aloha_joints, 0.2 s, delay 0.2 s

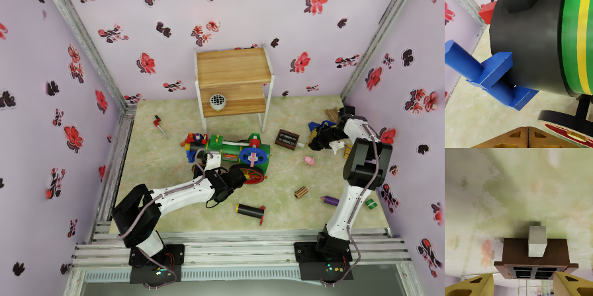R joints -16 124 95 -50 -34 103, 458 -340 57, 30 50 -81, -89 45 -5, 37. L joints -58 93 60 -47 -65 -47, 290 146 152, 78 46 -42, 23 -84 -49, 0. Camera -129 44 961, 53 1 -85, -1 -100 -2
[-1.004, 1.619, 1.043, -0.828, -1.134, -0.828, 0.00, -0.280, 2.170, 1.658, -0.876, -0.599, 1.796, 0.40]

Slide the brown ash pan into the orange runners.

[-1.004, 1.619, 1.043, -0.828, -1.134, -0.828, 0.00, -0.258, 2.206, 1.617, -0.830, -0.632, 1.807, 0.41]
